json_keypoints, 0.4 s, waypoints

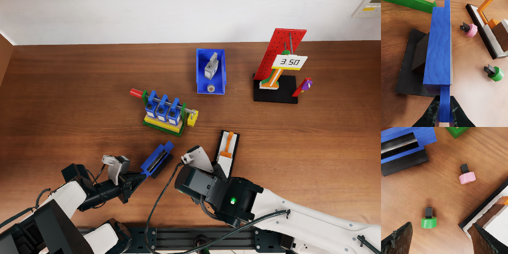R 177 18 120, 44 24 -87, 51 -86 2, 58. L 185 199 49, 44 -75 -50, -56 -66 50, 8. Camera 56 36 790, 37 1 -93, -1 -100 -1
{"right": {"points": [124.2, -10.4, 224.4, 157.1, 51.9, 119.7, 196.7, -15.3, 121.2]}, "left": {"points": [133.2, 288.5, 108.8, 177.6, 189.5, 55.7, 193.3, 207.9, 41.8]}}

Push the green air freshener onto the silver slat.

{"right": {"points": [92.3, -4.6, 165.0, 118.6, 58.1, 58.7, 160.5, -7.4, 59.0]}, "left": {"points": [132.9, 288.1, 108.2, 178.1, 192.2, 51.1, 189.1, 205.5, 40.9]}}
